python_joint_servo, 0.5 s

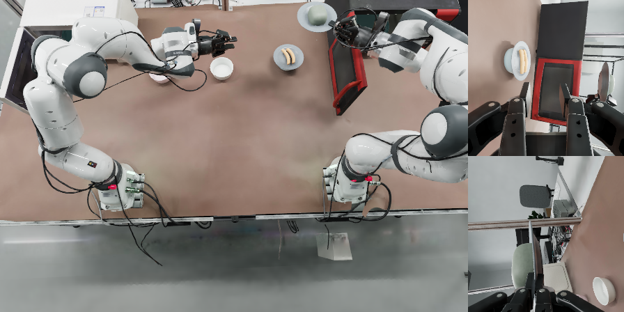R joints 4 -27 -9 -157 106 130 -42, 501 -411 370, 68 70 -21, -16 -14 -98, 5. L joints -25 25 -17 -110 -125 146 57, 542 -25 243, 31 -90 -29, 9 -28 96, 36. Camera -267 -14 1202, 29 0 -96, -3 -100 -1
right.servo_j([0.077, -0.469, -0.164, -2.738, 1.849, 2.273, -0.741])
right.gripper.move(0.005)
left.servo_j([-0.441, 0.439, -0.290, -1.922, -2.177, 2.555, 0.994])
left.gripper.move(0.036)

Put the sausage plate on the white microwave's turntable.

right.servo_j([-0.015, -0.542, -0.251, -2.793, 1.779, 2.265, -0.742])
right.gripper.move(0.000)
left.servo_j([-0.511, 0.598, -0.284, -1.752, -2.193, 2.646, 1.009])
